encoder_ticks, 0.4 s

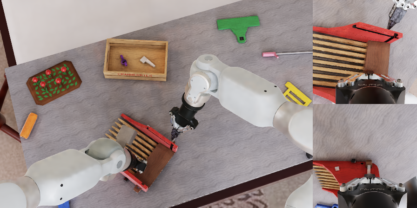R joints 43 58 -101 72 -134 -22 68, 473 -118 159, -31 39 -87, -77 -64 -1, 0. L joints -59 -73 112 -102 -139 26 -6, 423 -12 121, 3 -35 -94, -66 -71 24, 0. Camera 164 15 1458, 32 -8 -95, -25 -97 0
2535,2706,903,2869,524,1796,2822,0,1376,1217,3325,888,470,2341,1977,0

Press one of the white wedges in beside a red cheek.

2522,2707,898,2868,515,1790,2810,0,1383,1214,3327,889,469,2340,1975,0
